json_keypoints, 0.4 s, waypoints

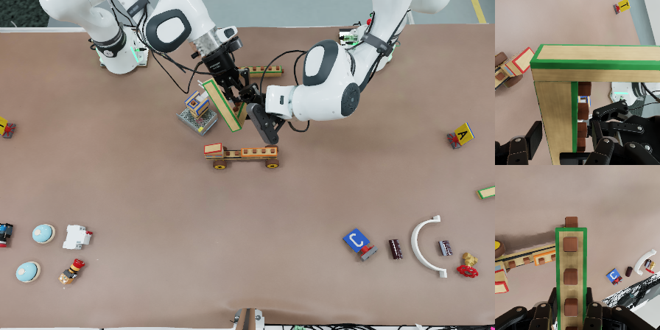R 359 0 248, 50 46 -73, -11 87 48, 32. L 391 2 266, -34 -69 -64, -49 -46 75, 59. Camera 861 37 1038, -35 -2 -94, -1 100 -2
{"right": {"points": [299.0, -55.2, 335.9, 362.0, -22.4, 235.7, 356.1, 23.3, 260.6]}, "left": {"points": [431.2, 84.9, 343.3, 371.4, -15.9, 296.0, 410.2, 20.2, 236.8]}}

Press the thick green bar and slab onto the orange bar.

{"right": {"points": [301.0, -50.0, 335.5, 362.1, -3.7, 242.6, 360.0, 13.8, 252.1]}, "left": {"points": [430.7, 84.7, 342.8, 370.9, -15.7, 295.0, 409.3, 20.5, 236.2]}}
